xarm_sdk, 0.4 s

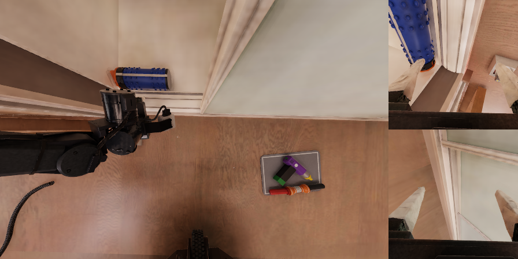R 308 -839 211, 67 -10 -74, 73 -11 68, 100. L 396 180 197, 38 13 -92, -93 1 -38, 99. Camera 357 7 605, -3 0 -100, -1 -100 0
right.set_servo_cartesian([308.0, -839.0, 210.8, 137.4, 0.0, 81.2])
right.set_gripper_position(847)
left.set_servo_cartesian([395.9, 179.9, 197.3, -157.6, 7.0, -87.8])
left.set_gripper_position(836)

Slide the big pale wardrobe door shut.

right.set_servo_cartesian([308.0, -839.0, 210.9, 137.3, 0.1, 81.2])
right.set_gripper_position(850)
left.set_servo_cartesian([356.1, 172.1, 206.6, -161.4, 6.7, -88.6])
left.set_gripper_position(847)
